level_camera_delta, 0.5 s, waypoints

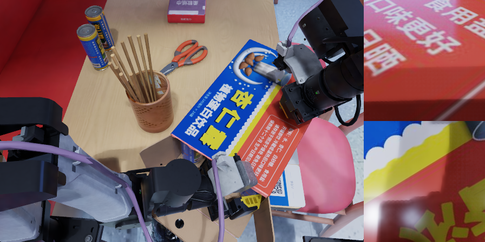R 195 429 279, -14 94 31, 91 0 41, 0. L 108 499 152, 92 30 24, 25 0 -97, 56. Camera 581, -4 86 51, 100 5 0

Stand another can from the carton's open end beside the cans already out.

L497499498500500499478
